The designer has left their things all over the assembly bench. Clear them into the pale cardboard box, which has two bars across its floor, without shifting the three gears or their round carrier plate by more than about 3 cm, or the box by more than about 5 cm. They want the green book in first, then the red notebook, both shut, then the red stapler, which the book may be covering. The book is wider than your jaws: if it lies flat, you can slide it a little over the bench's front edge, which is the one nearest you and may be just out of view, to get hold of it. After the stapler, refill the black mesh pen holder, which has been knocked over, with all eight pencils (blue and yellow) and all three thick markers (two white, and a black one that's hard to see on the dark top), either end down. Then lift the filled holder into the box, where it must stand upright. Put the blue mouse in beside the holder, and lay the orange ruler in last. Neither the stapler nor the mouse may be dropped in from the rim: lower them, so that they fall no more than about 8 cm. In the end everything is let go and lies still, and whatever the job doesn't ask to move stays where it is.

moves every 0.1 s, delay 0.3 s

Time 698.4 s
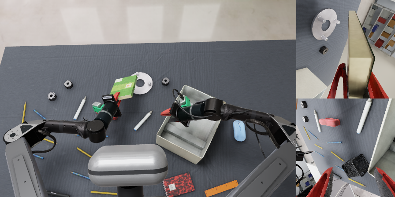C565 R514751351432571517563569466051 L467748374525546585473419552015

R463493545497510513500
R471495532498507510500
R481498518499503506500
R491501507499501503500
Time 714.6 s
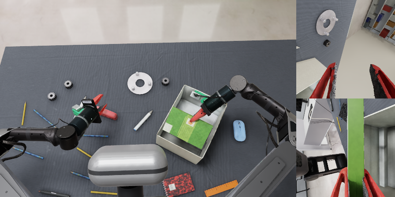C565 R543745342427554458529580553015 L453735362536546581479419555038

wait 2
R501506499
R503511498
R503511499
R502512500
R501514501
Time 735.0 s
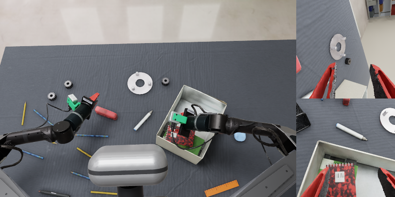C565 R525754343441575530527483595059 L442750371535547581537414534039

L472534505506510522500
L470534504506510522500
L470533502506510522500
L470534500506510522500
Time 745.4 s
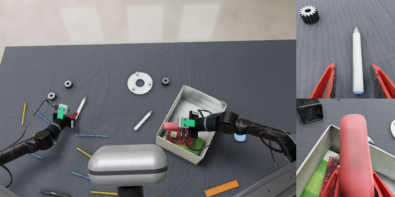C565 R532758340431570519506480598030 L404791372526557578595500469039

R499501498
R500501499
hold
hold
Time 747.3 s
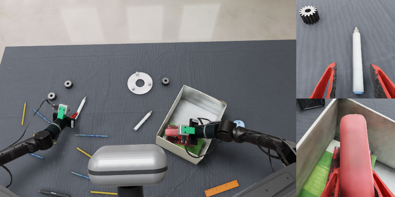C565 R533774338431570519507480598030 L404791372526557578595500469039

R496516500
R496516500
R497513500
R497509500
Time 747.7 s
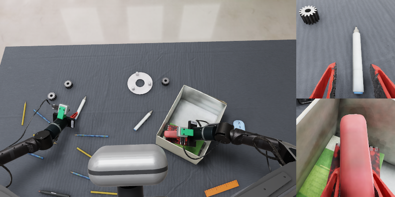C565 R532780337431570519507480598030 L404791372526557578595500469039

R497506501
R498503501501499500514
R498501501501499500513
R499500501500500500511
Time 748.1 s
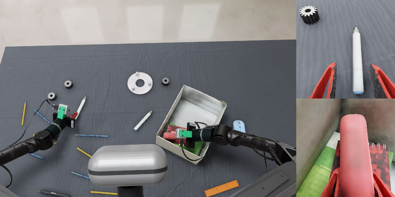C565 R532784337431570519507481598030 L404791372526557578595500469039

hold
R499477500
R500452501
R501436502
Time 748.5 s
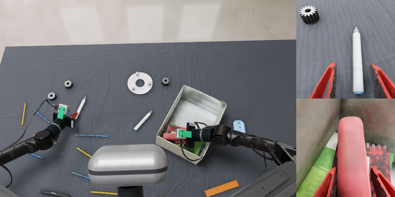C565 R531785337431569519507480598042 L404791372526557578595500469039

R504436502
R494445497498496498540
R483451493495491496540
R485472495497493497535
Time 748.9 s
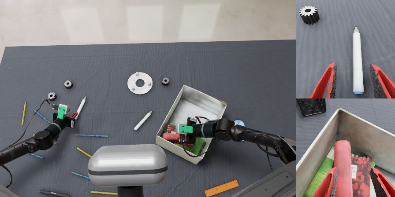C565 R530767338430569518507481598042 L404791372526557578595500469039

R491489498500496499516
R500501498500499499506
hold
hold
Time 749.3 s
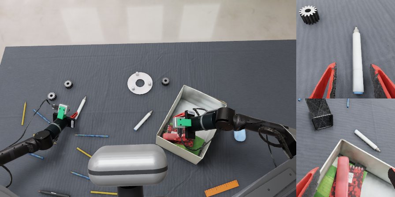C565 R526751336431572511499484599086 L404791372526557578595500469039

hold
hold
hold
hold
hold
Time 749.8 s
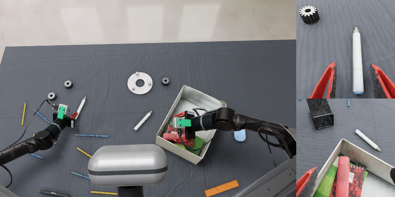C565 R526751336432572510499485599089 L404791372526557578595500469039

R496503500499499500500
R487509499498497498500
R473519496496494496500
R457526493495491495500
R445531489495488495500
R435533483495487495500
R430533477495487495500
R428529472495487496500
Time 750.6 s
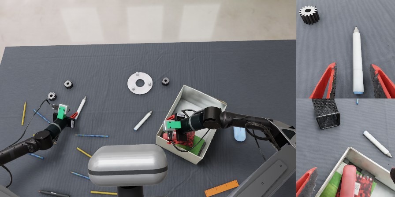C565 R516759334436577502490490599089 L404791372526557578595500469039

R431524470496488497500
R439518470498490498500
R451512474499493499500
R468507483499495500500
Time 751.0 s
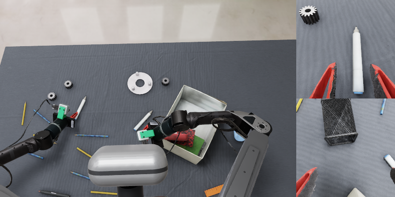C565 R492771325443581488475497597089 L404791372526557578595500469039

R485503493
R496501499
hold
hold
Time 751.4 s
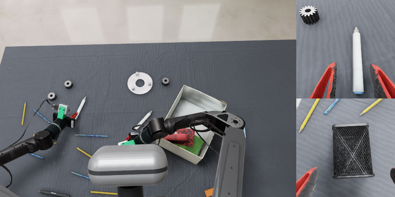C565 R476775316446582481466499594089 L404791372526557578595500469039

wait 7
R500506501500499500500
R500512502500497500500
R501516501499496500500
R499515499
R497514497
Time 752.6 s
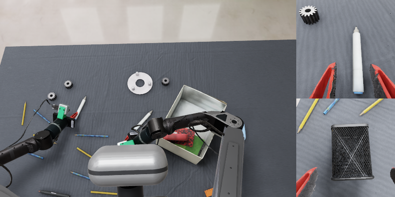C565 R476777317446582481465499594089 L404791372526557578595500469039

R495514497
R495515497
R495515498
R497509498
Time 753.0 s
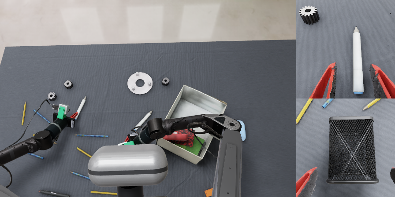C565 R476783317447582479463500593089 L404791372526557578595500469039

R497509498
R496511499
R495515498
R495515497
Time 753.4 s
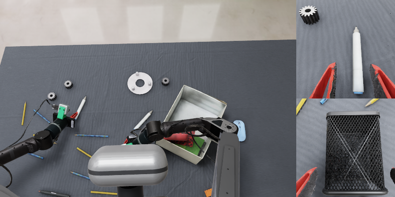C565 R475788316447582479463500593089 L404791372526557578595500469039

R495514497
R497508498
R497505499
R498504500
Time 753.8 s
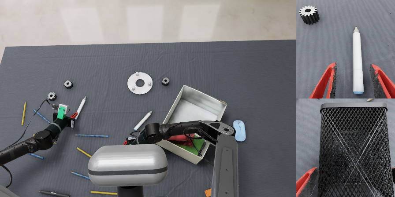C565 R473794315447582479463500593089 L404791372526557578595500469039

R498502499500500500460
R498500499500500500460
R498499499500500501460
R499499500500500501460
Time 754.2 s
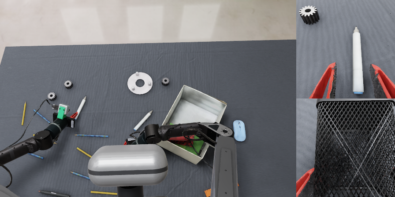C565 R473796315447582479463500593083 L404791372526557578595500469039

R499475500500500500460
R499451500500500500460
R500442501496505498490
R501449502491511496490
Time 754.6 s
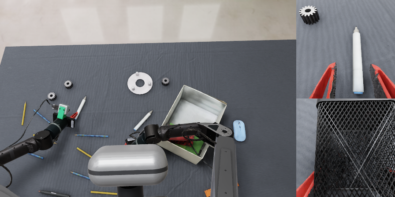C565 R473795315448582479463501593075 L404791372526557578595500469039

R501472501494507497490
R500489501
R500498498
R500499498
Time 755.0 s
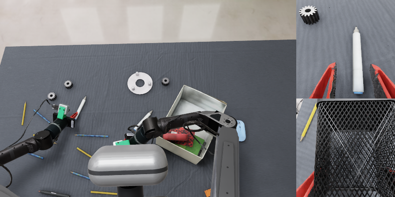C565 R472777315448583477473509596075 L404791372526557578595500469039

R500499497
R500499497
R500499498
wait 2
R500500500499500500490
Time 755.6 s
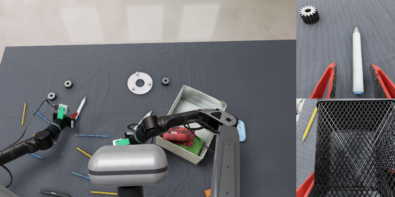C565 R472775315449583477473509596075 L404791372526557578595500469039

R501501501497503498490
R502503502494507496490
R502505503491511495490
R502506504488514494490
R504507505485517492490
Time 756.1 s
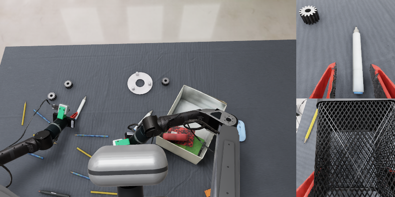C565 R473776315449583476476513596075 L404791372526557578595500469039

R504507505483519491490
R504507506481522490490
R504507506480524488490
R504507506478525487490
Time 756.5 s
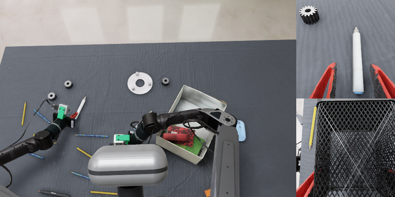C565 R474778316452583471499532595075 L404791372526557578595500469039

R503506505477526487490
R503505506476527486490
R503504506476528485490
R502503507476528484490
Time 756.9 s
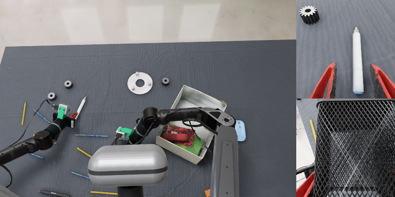C565 R476780317455581463538555575075 L404791372526557578595500469039

R502503507475527484490
R501502508475527485490
R501501508476526485490
R500500509476525485490
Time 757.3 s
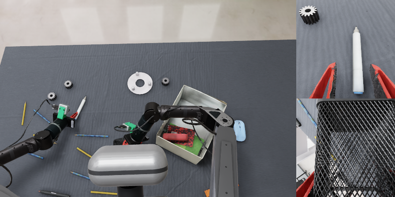C565 R477781319457577453573560531075 L404791372526557578595500469039

R500499509477524485490
R499499509478522486490
R499498508480519488490
R499499508482517489490
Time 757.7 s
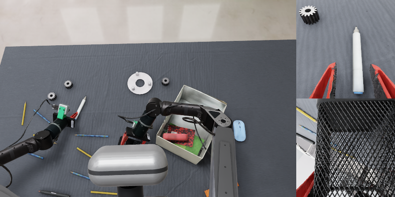C565 R477781322454569445588543481075 L404791372526557578595500469039

R500498507483515490490
R500498507486513491490
R500499506489511493490
R499499504492508496490
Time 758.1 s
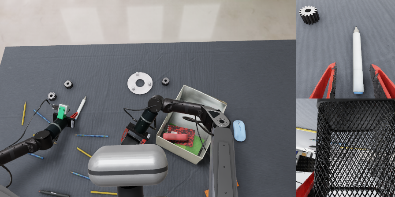C565 R477780325450562440584517449075 L404791372526557578595500469039

R499500503495504498490
R500500502497502499490
hold
hold
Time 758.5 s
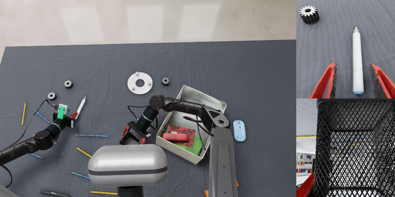C565 R477779327448558438577502437075 L404791372526557578595500469039

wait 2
R500506500
R500512500
R500516500
R500517500
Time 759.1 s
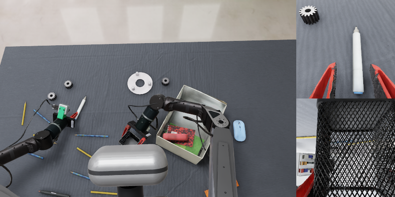C565 R476780327447558438576500436075 L404791372526557578595500469039

R500516500
R500513500
R500509500
R500508500
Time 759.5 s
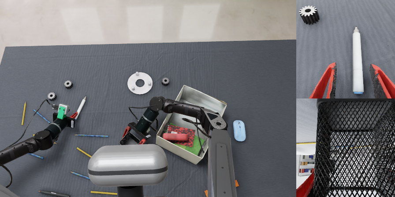C565 R476785327447557437576500435075 L404791372526557578595500469039

R501508500501500499516
R501508500501500499516
R501508500501500500514
R501503501
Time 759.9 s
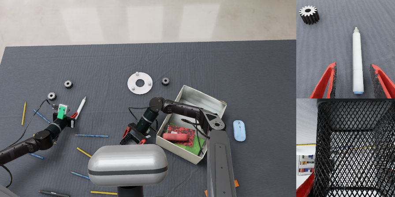C565 R476786327447556437577500436075 L404791372526557578595500469039

R510483511501500500460
R519465521501500500460
R525453530502500500465
R527452532502501500467
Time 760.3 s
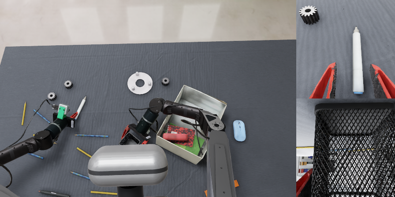C565 R477788327447557437577500436083 L404791372526557578595500469039

R517471518501501500467
R508490508501501500467
R503500501
hold
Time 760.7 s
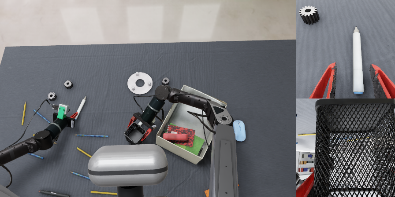C565 R484772336448557437577500436075 L404791372526557578595500469039

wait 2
R498504498
R495508494
R493512492
R492512491
R491512492
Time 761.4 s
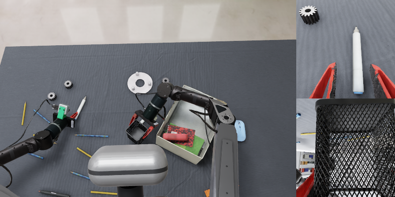C565 R485771337447558438577500436075 L404791372526557578595500469039

R490511491
R491509492
R491509492
R491510492
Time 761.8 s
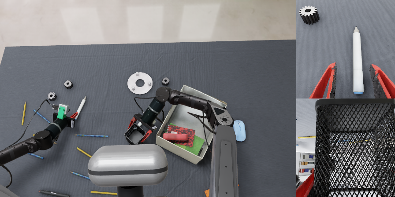C565 R483776334447558438576500435075 L404791372526557578595500469039

R490511491
R490512490
R490511491
R490511491
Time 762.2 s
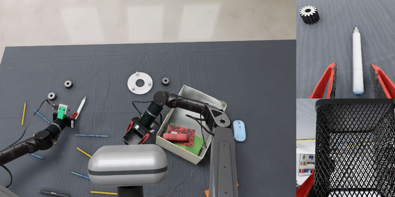C565 R481780331447558438576500435075 L404791372526557578595500469039

R491509492
R494509495
R496509498
R497508500
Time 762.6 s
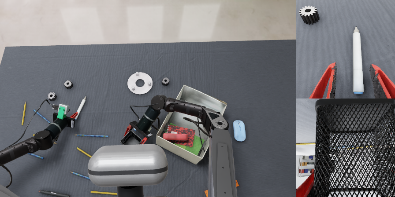C565 R478785328447558438576500435075 L404791372526557578595500469039

R498507500
R499506500501499500516
R499505499501499500516
R499504499500500499514
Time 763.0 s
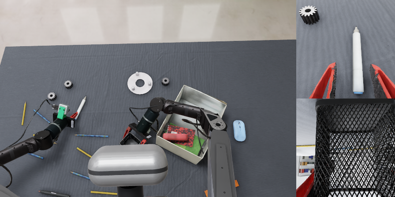C565 R477787327447557437576500435075 L404791372526557578595500469039

R498502500
R507484510
R516465520
R524453529
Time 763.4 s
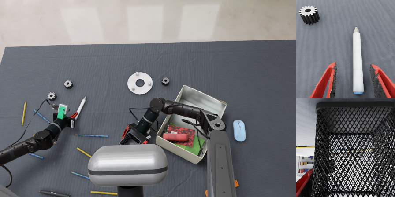C565 R477788327447557437577500436089 L404791372526557578595500469039

R527453531
R517473518
R507491508
R502500501
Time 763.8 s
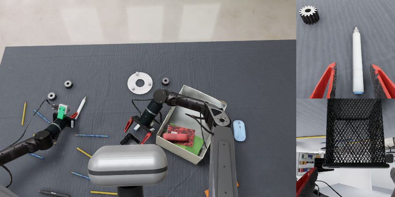C565 R482775334448557437577500436089 L404791372526557578595500469039

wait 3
R502505504502500499500
R506515515508501496500
R511527531516502492500
R515534544522503489500
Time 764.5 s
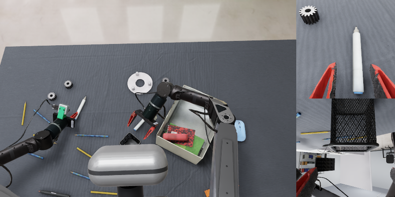C565 R485770337448558438577500436089 L404791372526557578595500469039

R518534553525503488500
R521529557526503487500
R522523555524502488500
R519515546519502490500
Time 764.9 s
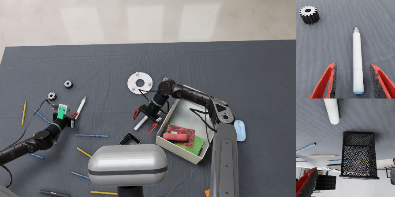C565 R491782350454576455575506434089 L404791372526557578595500469039

R511507530512501494500
R502501513505500498500
R498498504
R497498502
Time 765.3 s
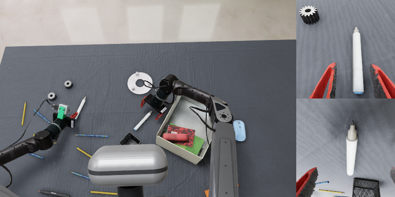C565 R499791370466592481575514435089 L404791372526557578595500469039

R497498502
R497498502
R498498502
R498499502
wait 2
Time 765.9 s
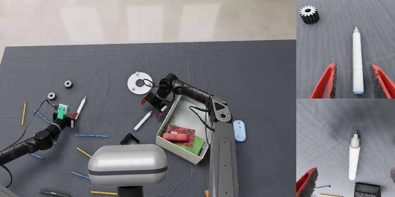C565 R499791371467593483575515436089 L404791372526557578595500469039

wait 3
R497504497500500500460
R494507493500500500460
R491509490500500500465
R489512488499500500484
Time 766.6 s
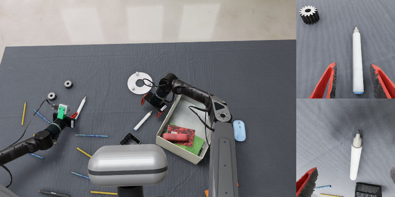C565 R499791372467593484575515436083 L404791372526557578595500469039

R490512488499499500494
R490511488
R493507491
R496503494
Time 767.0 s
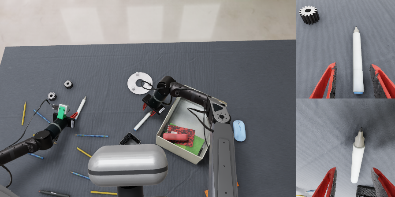C565 R496794370467593484575516436042 L404791372526557578595500469039

R498501497
R499501498
R499507498
R500513498
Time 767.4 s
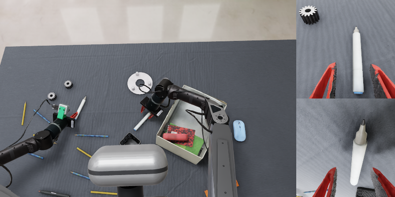C565 R495796368467593484576516436042 L404791372526557578595500469039

R500517498
R500515498
R499511499
R499508499
R500505499500501500460
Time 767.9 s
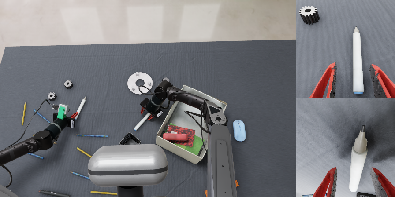C565 R494800367467593484575516436042 L404791372526557578595500469039

R500502499500501500460
R501501499499500500473
R501501498499500500486
R501501498499500500486
